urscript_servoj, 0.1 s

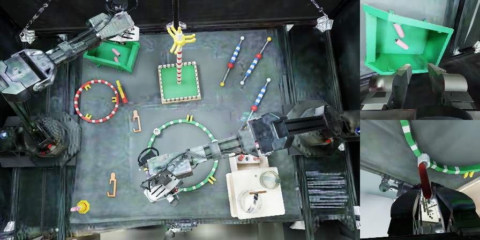R joints 13 47 -42 19 92 64, -193 30 89, -30 -24 -93, 63 -78 0, 13. L joints 41 16 2 28 80 -54, 331 244 132, 27 40 -87, -1 91 42, 25. Camera -165 19 1052, 21 -1 -98, -4 -100 0
servoj([0.2197, 0.8195, -0.7394, 0.3375, 1.5984, 1.1121]) # right
rq_move(202) # right
servoj([0.7132, 0.2787, 0.0426, 0.4930, 1.3956, -0.9422]) # left
rq_move(149) # left

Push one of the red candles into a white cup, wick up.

servoj([0.2194, 0.8234, -0.7352, 0.3354, 1.6027, 1.1103]) # right
rq_move(255) # right
rq_move(146) # left
